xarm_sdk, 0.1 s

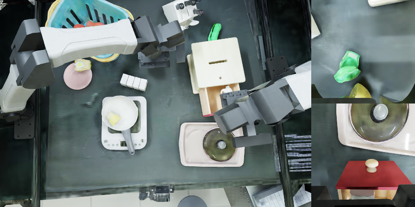R -38 -237 92, 2 -5 -100, -3 100 -5, 36. L 157 22 27, 23 -12 -97, -97 5 -23, 58. Camera -114 4 721, 13 -1 -99, -11 -99 -1
right.set_servo_cartesian([-37.9, -236.5, 92.3, -177.0, 1.1, -178.0])
right.set_gripper_position(411)
left.set_servo_cartesian([157.2, 21.6, 26.5, -166.4, -6.2, -94.3])
left.set_gripper_position(666)

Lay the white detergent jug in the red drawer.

right.set_servo_cartesian([-27.8, -217.9, 70.1, -179.9, 0.2, -177.9])
right.set_gripper_position(0)
left.set_servo_cartesian([162.1, 17.4, 26.7, -165.8, -7.7, -93.8])
left.set_gripper_position(667)
